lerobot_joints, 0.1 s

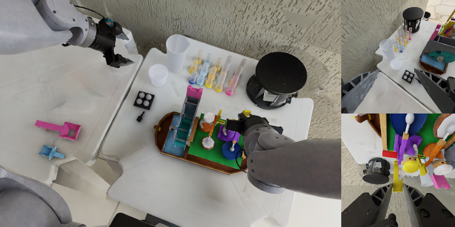R joints 39 -66 -68 -130 -35 29 32, 422 -107 266, 68 16 -71, -20 98 3, 21. L joints -46 -39 82 -90 -83 -1 -30, 499 299 289, 45 -42 -79, -81 -56 -16, 82. Camera 100 12 897, 37 13 -92, 34 -94 0
{"right_j1.pos": 38.9, "right_j2.pos": -66.2, "right_j3.pos": -67.9, "right_j4.pos": -130.3, "right_j5.pos": -35.4, "right_j6.pos": 28.5, "right_j7.pos": 32.3, "right_grip.pos": 25, "left_j1.pos": -45.6, "left_j2.pos": -38.7, "left_j3.pos": 81.7, "left_j4.pos": -89.6, "left_j5.pos": -82.6, "left_j6.pos": -0.6, "left_j7.pos": -29.7, "left_grip.pos": 99}

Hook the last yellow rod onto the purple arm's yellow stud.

{"right_j1.pos": 40.4, "right_j2.pos": -64.7, "right_j3.pos": -71.5, "right_j4.pos": -130.4, "right_j5.pos": -39.7, "right_j6.pos": 26.6, "right_j7.pos": 27.5, "right_grip.pos": 0, "left_j1.pos": -45.6, "left_j2.pos": -38.7, "left_j3.pos": 81.7, "left_j4.pos": -89.6, "left_j5.pos": -82.6, "left_j6.pos": -0.6, "left_j7.pos": -29.7, "left_grip.pos": 100}
